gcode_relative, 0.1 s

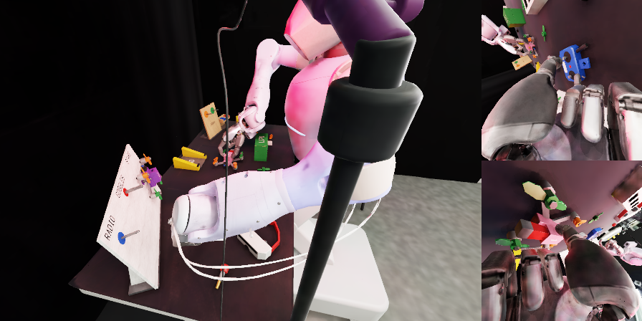R 421 -35 46, 5 35 -94, -98 19 1, 27, tips -51 -71 199, -48 -107 199, -28 -74 101, -8 -76 93, 11 -84 84. L 417 401 81, -27 -65 -71, 74 33 -59, 41, tips -51 70 197, -49 121 196, -28 79 96, -7 80 91, 13 87 82. Camera 236 816 597, 12 -82 -55, -99 -15 0

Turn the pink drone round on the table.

T1 G91 G1 X-0.9 Y0.9 Z-0.3 A0.0 B0.1 C0.2 S19.3
T2 G91 G1 X-0.9 Y1.4 Z-1.2 A1.0 B0.0 C-0.8 S39.9
